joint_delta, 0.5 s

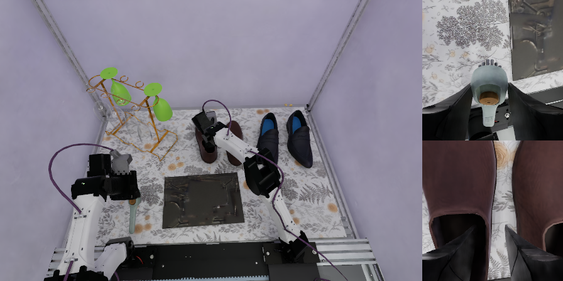R joints 35 139 121 -44 25 22, 484 -35 67, 59 -10 -80, 7 -98 18, 35. L joints 7 59 54 -62 17 5, 199 284 158, 43 -22 -88, -8 -97 21, 43. Camera -123 -7 973, 56 -1 -83, -2 -100 0

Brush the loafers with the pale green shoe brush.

R528470592373510522501 L500500500500500500457
